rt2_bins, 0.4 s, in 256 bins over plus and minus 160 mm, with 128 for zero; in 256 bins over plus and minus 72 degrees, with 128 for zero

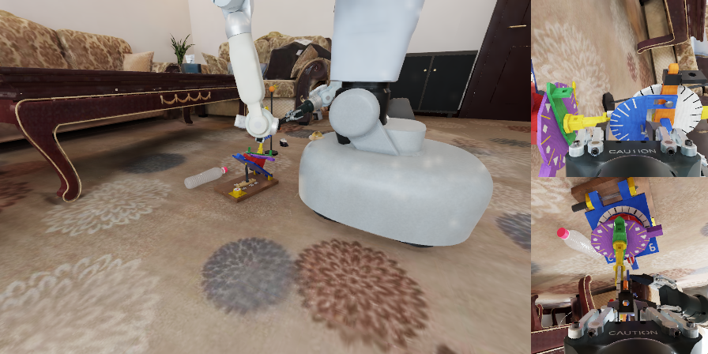R 371 -118 282, 44 82 -36, -85 51 14, 20. L 408 -14 246, 48 -82 -32, -4 -39 92, 49. Camera -126 840 474, 47 -78 -41, -86 -52 0

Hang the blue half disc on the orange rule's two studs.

0 128 128 128 129 127 128 159 128 128 128 127 127 128 100
